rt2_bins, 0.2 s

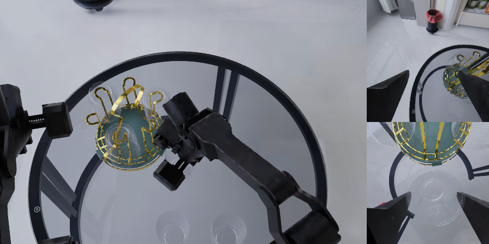R 255 -15 87, 16 25 -95, 83 -55 -1, 74. L 247 287 296, 73 16 -66, 22 -98 0, 82. Camera -107 -36 952, 47 2 -88, 4 -100 0

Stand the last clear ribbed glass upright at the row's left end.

0 116 144 147 127 128 137 96 128 128 128 128 128 128 13
